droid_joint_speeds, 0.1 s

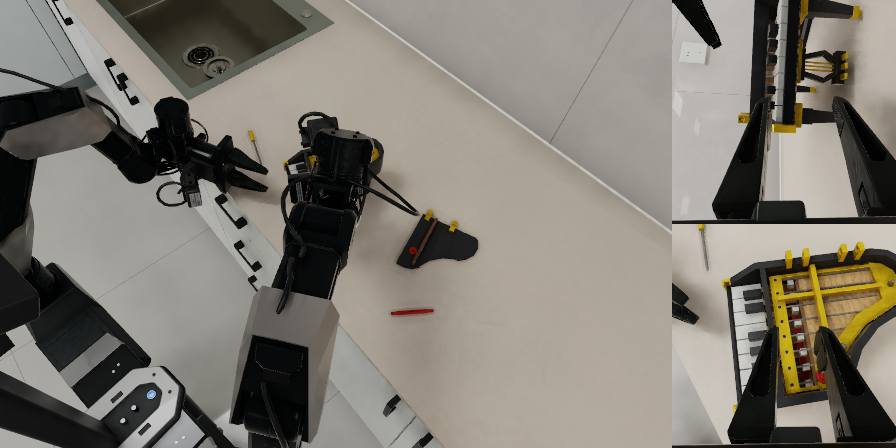R joints 27 116 -103 24 15 -14, 443 -69 149, 57 60 -57, 74 -68 2, 21. L joints -19 123 -51 -66 -51 90, 401 50 71, 29 -95 -8, -16 3 -99, 42. Camera 96 -385 750, 40 33 -85, 63 -77 -1

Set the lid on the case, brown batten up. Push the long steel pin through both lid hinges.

[-0.22, -0.10, 0.27, -0.37, -0.22, 0.23, 0.80, 0.17, -0.01, -0.26, 0.64, -0.04, -0.16, 0.60]
